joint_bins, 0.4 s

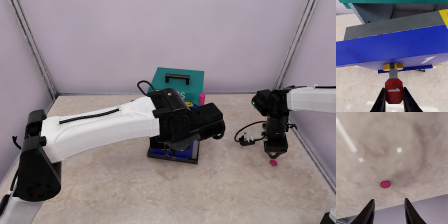R joints 14 101 69 -57 14 -63, 315 -365 64, 5 -23 -97, 97 -21 11, 45. L joints -71 125 126 -82 -44 -69, 255 13 213, 69 12 -71, 6 -99 -11, 27. Camera -174 19 664, 76 -2 -65, -2 -100 0

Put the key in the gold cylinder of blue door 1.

125 132 132 125 128 123 124 128 128 128 128 128 128 0
